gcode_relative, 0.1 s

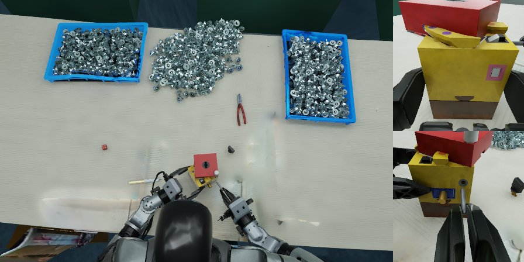R 199 -92 76, 77 59 -26, 61 -79 0, 4. L 237 -1 63, 58 -81 -8, -81 -58 0, 72. Camera 42 -8 1158, 31 1 -95, 7 -100 1

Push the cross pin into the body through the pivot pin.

T1 G91 G1 X1.6 Y0.9 Z0.0 A-0.5 B-0.8 C-0.4 S0.0
T2 G91 G1 X0.3 Y-0.2 Z0.0 A0.0 B0.0 C0.0 S31.4
